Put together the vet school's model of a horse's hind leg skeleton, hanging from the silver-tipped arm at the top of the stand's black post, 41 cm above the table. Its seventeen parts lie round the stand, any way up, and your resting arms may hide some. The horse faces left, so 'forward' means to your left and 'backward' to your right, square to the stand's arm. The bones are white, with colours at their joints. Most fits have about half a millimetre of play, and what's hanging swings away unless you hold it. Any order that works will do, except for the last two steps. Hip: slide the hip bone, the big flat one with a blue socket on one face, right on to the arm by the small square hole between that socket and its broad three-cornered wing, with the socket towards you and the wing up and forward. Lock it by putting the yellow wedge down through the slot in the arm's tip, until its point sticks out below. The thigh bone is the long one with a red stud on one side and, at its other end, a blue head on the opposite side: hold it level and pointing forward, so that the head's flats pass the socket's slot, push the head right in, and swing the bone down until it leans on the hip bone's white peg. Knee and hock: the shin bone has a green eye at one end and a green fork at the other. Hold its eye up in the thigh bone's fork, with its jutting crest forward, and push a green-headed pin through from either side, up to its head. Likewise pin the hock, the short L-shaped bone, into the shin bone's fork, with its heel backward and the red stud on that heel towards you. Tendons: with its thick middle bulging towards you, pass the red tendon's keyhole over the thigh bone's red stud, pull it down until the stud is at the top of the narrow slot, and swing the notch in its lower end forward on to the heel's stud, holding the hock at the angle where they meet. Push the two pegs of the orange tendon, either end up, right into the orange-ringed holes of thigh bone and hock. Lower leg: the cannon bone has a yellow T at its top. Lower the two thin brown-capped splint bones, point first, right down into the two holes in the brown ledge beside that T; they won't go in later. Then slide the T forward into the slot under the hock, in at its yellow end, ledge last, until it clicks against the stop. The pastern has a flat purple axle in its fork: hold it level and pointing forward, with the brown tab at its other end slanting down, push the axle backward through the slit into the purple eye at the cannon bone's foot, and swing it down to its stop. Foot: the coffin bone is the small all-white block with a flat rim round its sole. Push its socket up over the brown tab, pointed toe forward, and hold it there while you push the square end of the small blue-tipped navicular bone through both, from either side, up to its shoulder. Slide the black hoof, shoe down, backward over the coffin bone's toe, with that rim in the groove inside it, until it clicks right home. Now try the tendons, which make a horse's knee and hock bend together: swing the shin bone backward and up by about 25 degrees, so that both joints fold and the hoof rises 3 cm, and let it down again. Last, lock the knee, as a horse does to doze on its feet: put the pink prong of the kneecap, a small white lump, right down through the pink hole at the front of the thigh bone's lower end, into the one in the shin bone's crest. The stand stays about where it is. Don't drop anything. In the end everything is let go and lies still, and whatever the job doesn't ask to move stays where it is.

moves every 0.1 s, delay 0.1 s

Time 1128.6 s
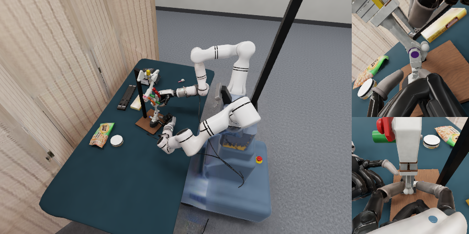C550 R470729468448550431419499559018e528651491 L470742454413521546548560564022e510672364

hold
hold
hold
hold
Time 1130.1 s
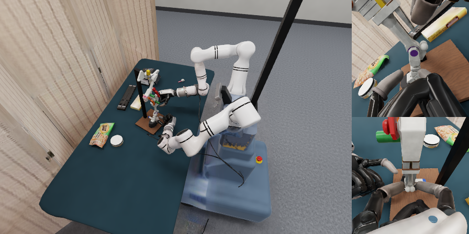C550 R470729468448550431420499559018e528651491 L470742453413521545548560564022e510672363

R508510514501503492500 L505478488504500500500
R508509511499503492500 L503477488504500501491
R511511511499503490500 L505471488505501502492
R513512513499504488500 L505466485505501502500
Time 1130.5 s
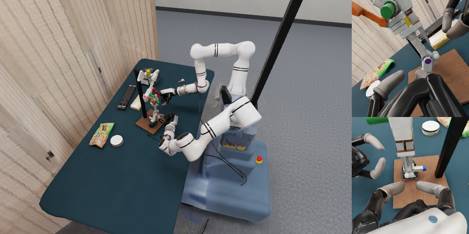C550 R473734474452557433423509563018e528646494 L473731449414516548548556568013e510666354

R509508509499503492500 L503477489503501501500
R509506506498501492500 L501476491504501501490
R512506505497500490500e501481505 L501470491505502501490
R514506506496501488500e502479506 L500464489506502502500
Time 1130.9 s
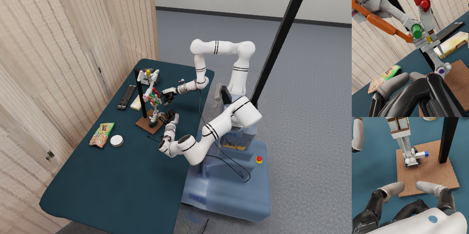C550 R478737477458561433427521565018e528641497 L474720445414512550548553570000e512661348

R510504503497501492500 L499475492504501502500
R509500500496499493500 L498475495504502502500
R511499498494497492500 L496469496505503502500
R512497498493497491500 L494463496506503502500
